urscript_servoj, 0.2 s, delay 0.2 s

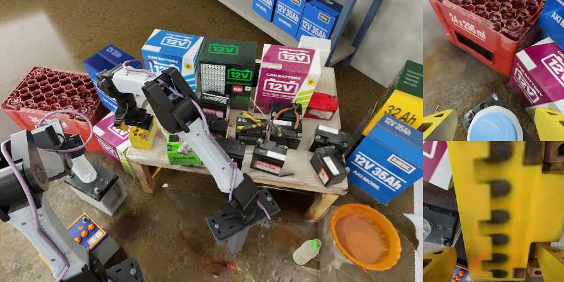R joints 22 140 117 -67 0 58, 439 -36 86, 1 1 -100, -59 -81 -1, 67. L joints -1 116 51 29 0 0, 485 200 93, 81 -2 -59, -2 -100 0, 64. Camera -204 2 850, 51 -27 -82, -47 -88 0
servoj([0.3823, 2.4382, 2.0408, -1.1621, 0.0018, 1.0067]) # right
rq_move(75) # right
servoj([-0.0168, 2.0196, 0.8831, 0.5076, 0.0006, 0.0030]) # left
rq_move(82) # left

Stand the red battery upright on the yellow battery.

servoj([0.3807, 2.4379, 2.0684, -1.2000, -0.0095, 1.0051]) # right
rq_move(72) # right
servoj([-0.0190, 1.9808, 0.8552, 0.4816, -0.0079, -0.0045]) # left
rq_move(80) # left
